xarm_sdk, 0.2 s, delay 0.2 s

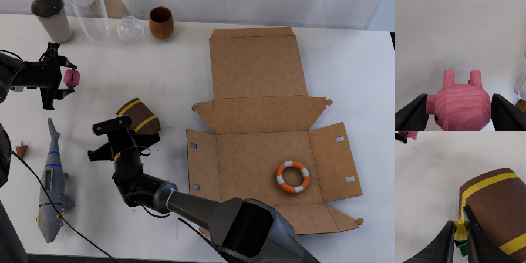R 373 196 65, 77 30 -56, 37 -93 1, 11. L 523 359 60, 50 -31 -81, 83 -9 55, 56. Camera -3 3 857, 44 1 -90, 5 -100 2
right.set_servo_cartesian([372.6, 196.1, 65.4, 179.4, -55.7, 22.0])
right.set_gripper_position(95)
left.set_servo_cartesian([522.5, 358.8, 60.4, 145.8, 12.2, 75.6])
left.set_gripper_position(479)

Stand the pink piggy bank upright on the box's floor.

right.set_servo_cartesian([373.4, 197.9, 64.4, 180.4, -55.7, 21.9])
right.set_gripper_position(0)
left.set_servo_cartesian([521.5, 361.5, 56.6, 152.9, 25.1, 91.5])
left.set_gripper_position(386)
